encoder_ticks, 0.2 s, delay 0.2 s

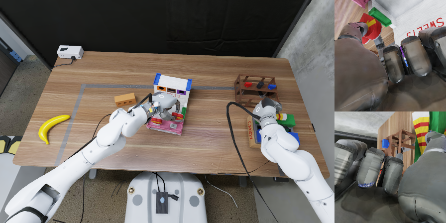R joints -71 -57 5 -125 -95 18 49, 509 -457 157, 23 -88 -42, -97 -23 -6, 53, tips -68 -134 231, -66 -199 232, -28 -145 132, -7 -147 129, 13 -153 122. L joints 32 40 46 -115 36 16 -32, 515 -40 131, -3 -23 -97, 97 -25 3, 13, tips -63 156 215, -64 178 217, -33 152 123, -12 153 120, 8 159 113. Camera 157 1 848, 46 0 -89, 1 -100 0
1239,1396,2104,628,968,2253,2606,53,-68,-134,231,-66,-199,232,-28,-145,132,-7,-147,129,13,-153,122,2409,2498,2566,735,2461,2229,1682,13,-63,156,215,-64,178,217,-33,152,123,-12,153,120,8,159,113

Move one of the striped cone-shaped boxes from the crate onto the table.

1270,1423,2163,734,1063,2242,2594,52,-68,-134,231,-66,-199,232,-28,-145,132,-7,-147,129,13,-153,122,2466,2509,2567,782,2455,2205,1756,0,-63,156,215,-64,178,217,-33,152,123,-12,153,120,8,159,113
